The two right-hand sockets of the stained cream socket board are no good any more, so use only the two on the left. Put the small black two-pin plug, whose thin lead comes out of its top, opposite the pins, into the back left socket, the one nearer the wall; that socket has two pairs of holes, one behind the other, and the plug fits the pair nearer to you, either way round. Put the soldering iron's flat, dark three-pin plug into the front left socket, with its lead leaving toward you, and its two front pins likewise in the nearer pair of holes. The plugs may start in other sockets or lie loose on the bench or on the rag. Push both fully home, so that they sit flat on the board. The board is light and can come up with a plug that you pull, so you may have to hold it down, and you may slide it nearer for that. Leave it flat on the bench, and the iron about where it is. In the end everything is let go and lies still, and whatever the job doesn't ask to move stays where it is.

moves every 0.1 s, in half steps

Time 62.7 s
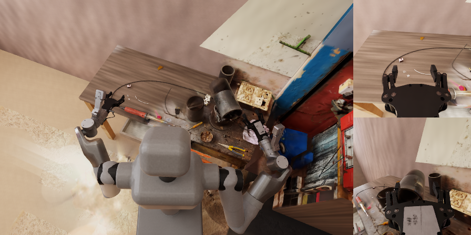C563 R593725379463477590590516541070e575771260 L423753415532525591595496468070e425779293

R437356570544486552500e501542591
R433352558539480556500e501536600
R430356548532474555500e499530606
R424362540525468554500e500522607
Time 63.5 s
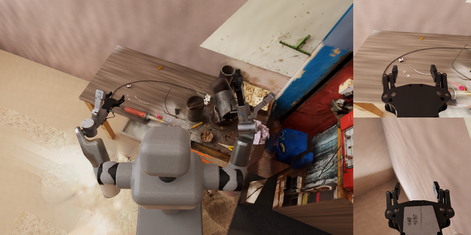C563 R564675397470429564538553576070e575778299 L423753415532525591595496468070e425779293

R396422503499458521500e498488581
R403436498498462514500e500486572
R416450493497470508500e499486556
R435464490497478504500e498488541
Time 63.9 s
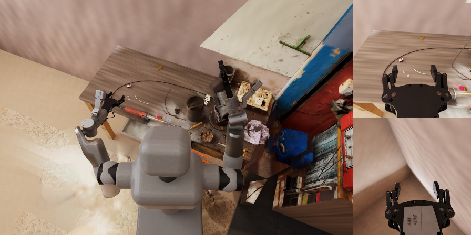C563 R547665398463428559516558580070e575776311 L423753415532525591595496468070e425779293

R460478491498486501500e499492525
R484490495500494500500e499496512
R496496496
hold
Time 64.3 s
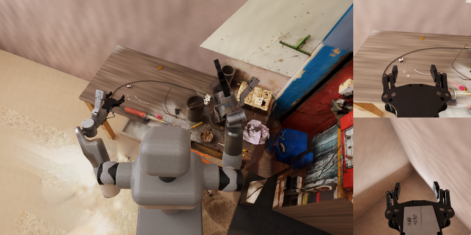C563 R542663397460428557511558581070e575775314 L423753415532525591595496468070e425779293

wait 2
R494504505497500499500e496500502
R477520525489500496500e497500504
R454544550480500492500e497498508
R432572570472500485500e497496513
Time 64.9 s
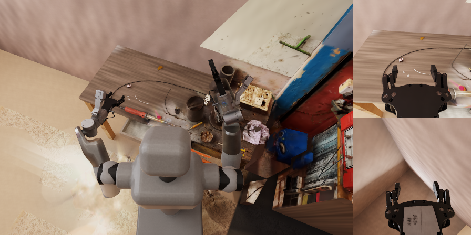C563 R538667402458434562513564576070e575775315 L423753415532525591595496468070e425779293

R410600583464500478500e496496515
R394626587459500471500e496494520
R380652583454500467500e497492521
R375674572452504459500e496492522
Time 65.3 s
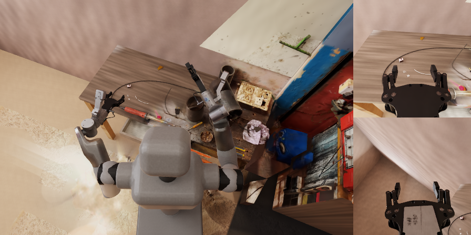C563 R515697421448470580532580550070e574774319 L423753415532525591595496468070e425779293

R379692554453506452500e495490525
R390704535457506446500e495490525
R407710515460508442500e495490525
R429706497464512437500e495490525
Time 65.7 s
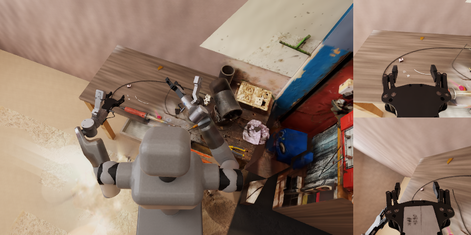C563 R497734428450512586561575525070e573772323 L423753415532525591595496468070e425779293

R455694482472512436500e496490522
R478674473479512437500e497490521
R500654469486514436500e497490521
R517626467492514439500e496490520
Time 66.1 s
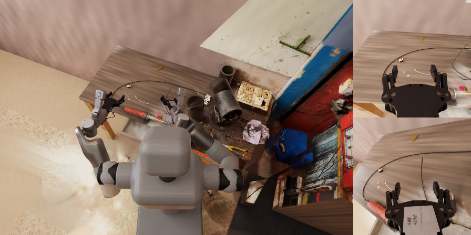C563 R494774422478546586593536505070e572770328 L423753415532525591595496468070e425779293

R525600470496512448500e497490517
R529576472500510455500e498492514
R529554478501508462500e499492512
R523536484504506471500e498494510
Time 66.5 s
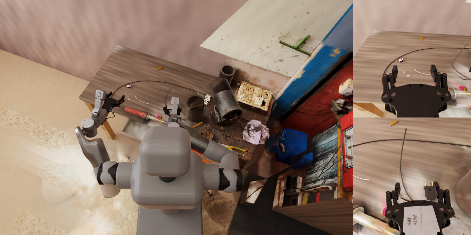C563 R499788417499550587600507497070e572769330 L423753415532525591595496468070e425779293

R514518493503504483500e498496505
R505508497501502493500e499498503
hold
hold
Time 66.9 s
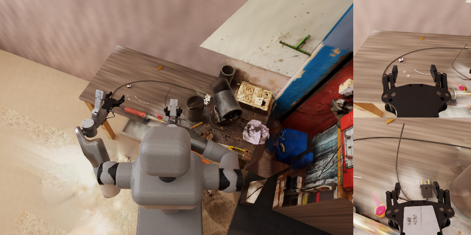C563 R500789416503549587600502496070e572768331 L423753415532525591595496468070e425779293

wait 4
R509508500500500500487
R517512503500500500487
R520512504500502500491
R517510503502502499487e498520470
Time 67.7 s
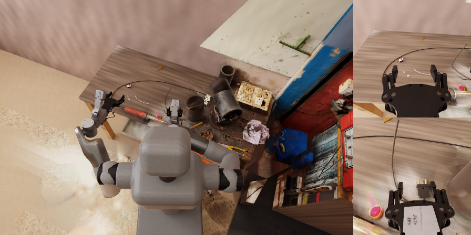C563 R503791417503548587600500496056e573769329 L423753415532525591595496468070e425779293

R514512502502500499488e495524462
R514520497498502501492
R514512502
R511506504
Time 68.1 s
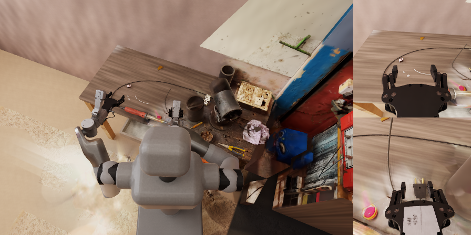C563 R505793417504548587600500496047e573772324 L423753415532525591595496468070e425779293

R508508503e489516474
R508510503e486520467
R505516497
R506510499
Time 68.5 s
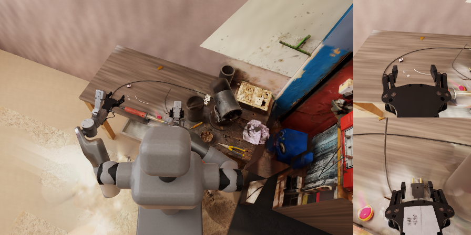C563 R506795417504548587600500495047e572774320 L423753415532525591595496468070e425779293

R504508500
R505508502e486514476
R505508502e483516471
R501514497
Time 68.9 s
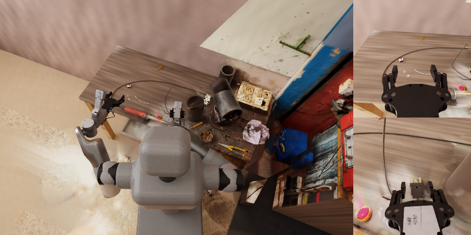C563 R507796418504548588600500495047e570776317 L423753415532525591595496468070e425779293

R502510499
R501508502
R501508502e485512479
R500506500e480514474
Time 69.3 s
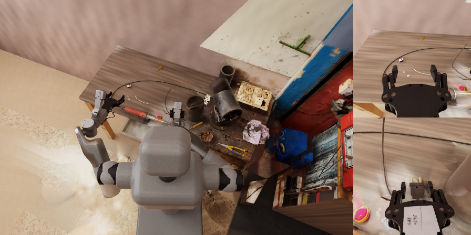C563 R507797418504548588600500495047e569777315 L423753415532525591595496468070e425779293

R500512496
R502510499
R503508501
R501504502500500500491e490506489
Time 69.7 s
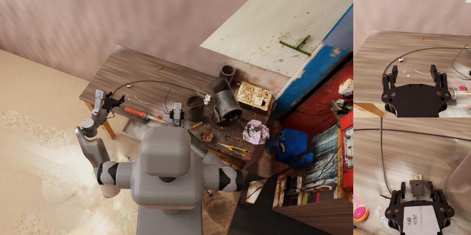C563 R507799418504548588600500495046e567778313 L423753415532525591595496468070e425779293

R501502502500500500491e490506489
R502502499498500501493
hold
hold
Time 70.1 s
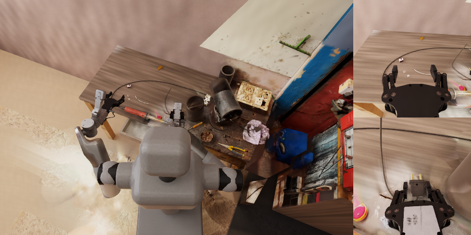C563 R507799417504549587600500495038e566778312 L423753415532525591595496468070e425779293

hold
hold
R500500500500500500462
R500500500500500500462
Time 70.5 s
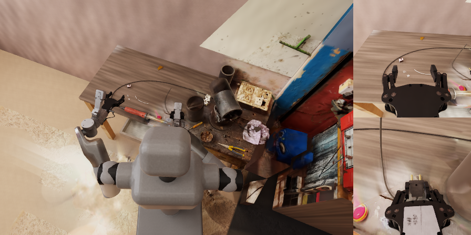C563 R507799418504549587600500495031e566778312 L423753415532525591595496468070e425779293

R500500500500500500469
R500500500500500500469
R500500500500500500469
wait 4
R498492501
R497484499
R493476499
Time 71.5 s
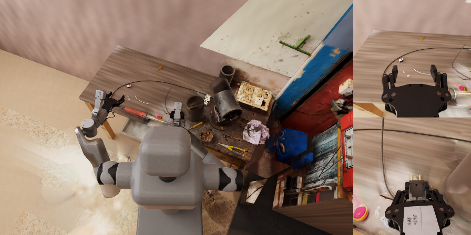C563 R507798417504549587600500495031e566779312 L423753415532525591595496468070e425779293

R489470501
R487472502e472506494
R486472503e469506491
R483476497
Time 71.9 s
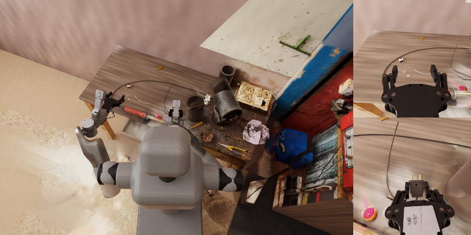C563 R505793417504549587600500496031e562779311 L423753415532525591595496468070e425779293

R484472499
R489482501
R496492502
hold
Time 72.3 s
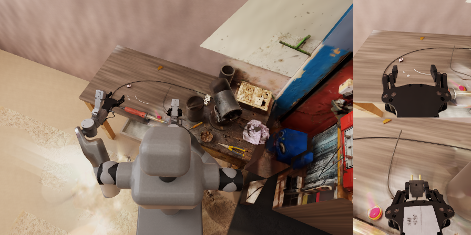C563 R503790417504549587600500495031e560779312 L423753415532525591595496468070e425779293

hold
hold
hold
R495486507504498500490e504498507
R485454523516488496490e517490525
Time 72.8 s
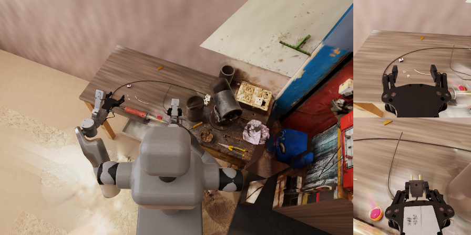C563 R502788418502547588600500498031e561778314 L423753415532525591595496468070e425779293

R469412540529474492490e538478548
R458374550542464486490e556462571
R447346547550456479490e570444586
R441336534554450470490e580424592
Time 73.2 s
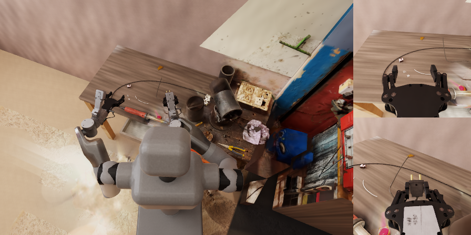C563 R492763427479520596596486524031e573770326 L423753415532525591595496468070e425779293

R443340515554446461490e588404590
R453360495551446454490e591388579
R469384482547450447490e591376561
R488416477541458444490e586372542
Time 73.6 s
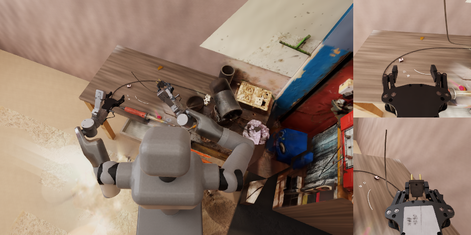C563 R482738425447502585570445546031e590749340 L423753415532525591595496468070e425779293

R509440478532466444490e579374523
R527460482527474446490e572382504
R540470486522482451490e560396490
R545484491515488459490e549418482
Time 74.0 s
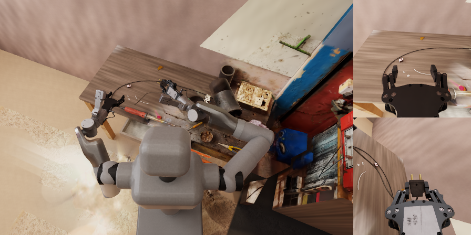C563 R487731421434512574536418545031e603727341 L423753415532525591595496468070e425779293

R540488495510494470490e535440480
R529492499504498482490e521464487
R513496498503498492490e508486494
R504498500
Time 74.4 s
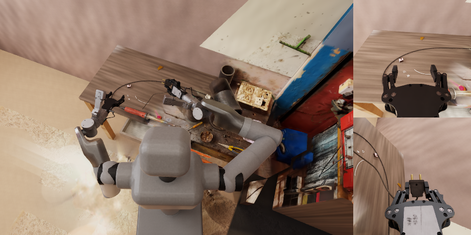C563 R491730420434517573526413543031e608720339 L423753415532525591595496468070e425779293

hold
hold
hold
R503496505503500501490e500500500
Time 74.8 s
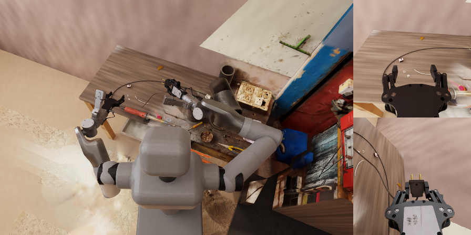C563 R491730420434517573526413543031e608720339 L423753415532525591595496468070e425779293

R514478520511500499490e504500496
R531456540521500496490e509496491
R550434555528500493490e512494485
R569422566534500487490e517490480
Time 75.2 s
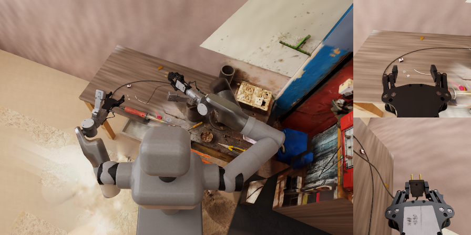C563 R497720427432507573521406528031e610719337 L423753415532525591595496468070e425779293

R588416572539500480490e520488477
R610424572541502470490e522488473
R633436572540506460490e524488468
R657452571535510449490e523486466
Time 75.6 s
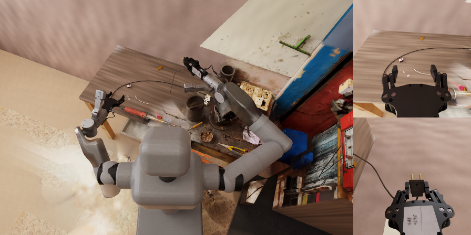C563 R515708438432502573500400503031e613717332 L423753415532525591595496468070e425779293

R679468567528516441490e523486466
R708482561522522437490e522486464
R726498550511526436490e521488462
R744508536503532438490e518488464
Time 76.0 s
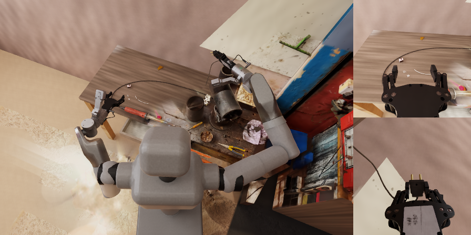C563 R560707451450523583448415493031e618714324 L423753415532525591595496468070e425779293

R748510516495534442490e516488465
R742516497490534449490e515490468
R721512481487532457490e512492471
R687512471487530466490e511494477
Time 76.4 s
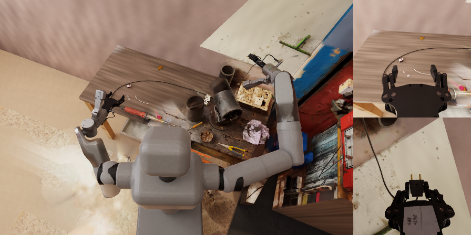C563 R607711449482543588421440513031e621712318 L423753415532525591595496468070e425779293

R638506471491522478490e507496483
R581504479494512487490e504498489
R534504492496506496490e501498497
R506500499
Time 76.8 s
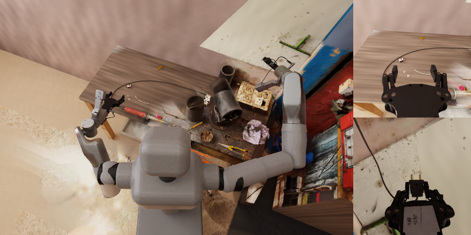C563 R621712446493548588418448522031e622712316 L423753415532525591595496468070e425779293

hold
hold
hold
hold
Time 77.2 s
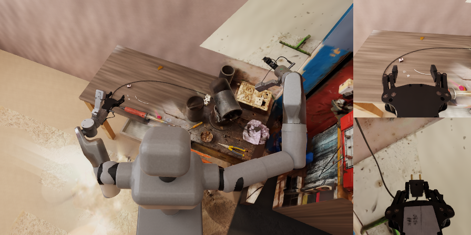C563 R621711446493548588418448522030e621712317 L423753415532525591595496468070e425779293

R501540511491500496490e494506514
R505636527468504480490e480518548
R505742531441504463490e459536583
R495790516426500455490e442550599
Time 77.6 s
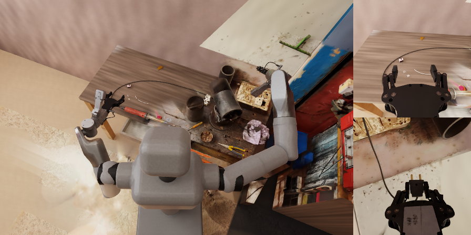C563 R624736449504566575412467534030e618715325 L423753415532525591595496468070e425779293

R492760493431498456490e438552587
R492668484455498469490e454538555
R495572489482500487490e481518521
R500518496
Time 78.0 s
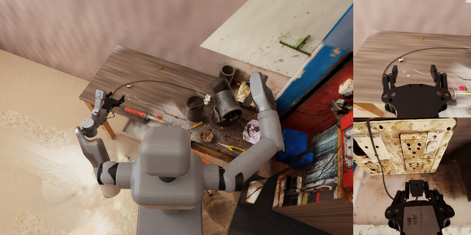C563 R623772448521584550408500539030e609722337 L423753415532525591595496468070e425779293

hold
hold
hold
R502506499
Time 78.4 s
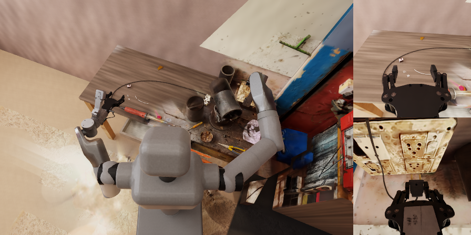C563 R623772448521584550408500539030e609722337 L423753415532525591595496468070e425779293

R503510501498498501490
R504512503
R505512502
R501508502
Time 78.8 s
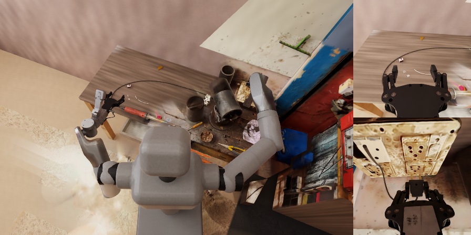C563 R623774448520584550408500539030e609722337 L423753415532525591595496468070e425779293

R501508502
R501510502499500498490e500486504
R501510502e500484504
R507504501
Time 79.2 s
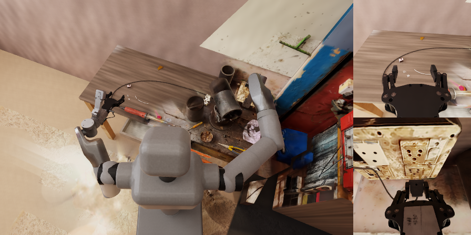C563 R623776448521585549408500538030e609721338 L423753415532525591595496468070e425779293

R507504501
R505506502497500499490
R505508502
R501506502
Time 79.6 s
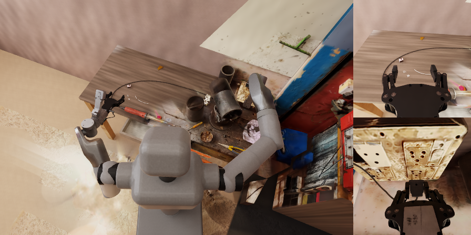C563 R624778448521585548408501538030e608721338 L423753415532525591595496468070e425779293

R499506503
R499508503
R498506501e502492499
Re504490498
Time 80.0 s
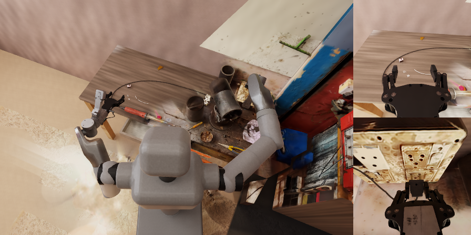C563 R624779449521585548408501538030e608721339 L423753415532525591595496468070e425779293

R504496500
R503496501
hold
hold
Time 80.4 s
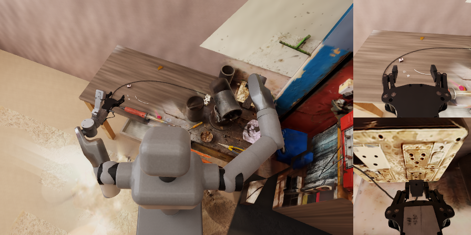C563 R624779449521585548408501538030e608720338 L423753415532525591595496468070e425779293

hold
hold
R499500503503500501490
hold
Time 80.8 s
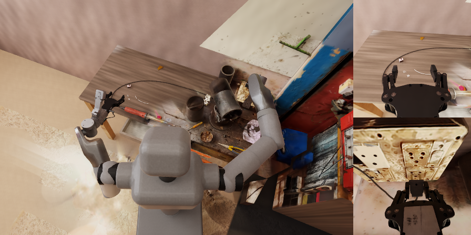C563 R624778449521585549408501538030e608720338 L423753415532525591595496468070e425779293

R500504500
R500508500
R500512500
R500514500
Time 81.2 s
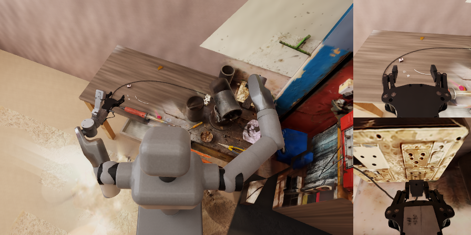C563 R624779449521584550408500538030e608720338 L423753415532525591595496468070e425779293

R499514498
R498518496
R497520495
R497520495
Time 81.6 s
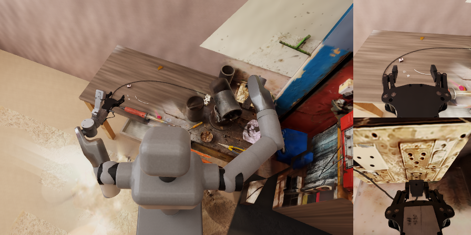C563 R624780449521584550408500539030e608721338 L423753415532525591595496468070e425779293

R497516495
R496518493e504494496
R496520493e506494495
R501522488
